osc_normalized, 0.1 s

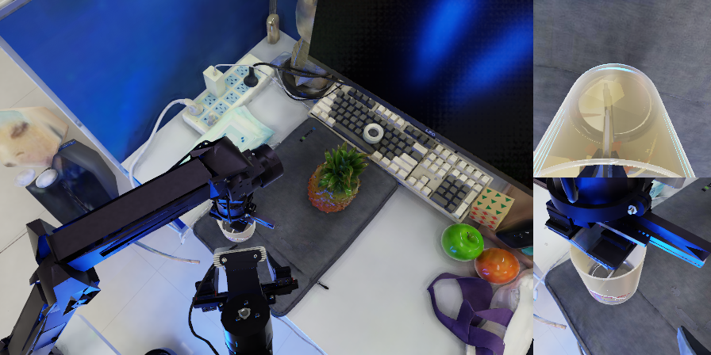R 372 104 148, 56 60 -57, 74 -68 0, 87. L 431 179 86, -5 0 -100, 21 -98 -1, 5. Camera 320 15 773, 30 23 -92, 61 -79 1

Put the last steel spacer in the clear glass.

[0.000, 0.000, 0.000, 0.000, 0.000, 0.000, -1.00, 0.000, 0.000, 0.000, 0.000, 0.000, 0.000, 1.00]
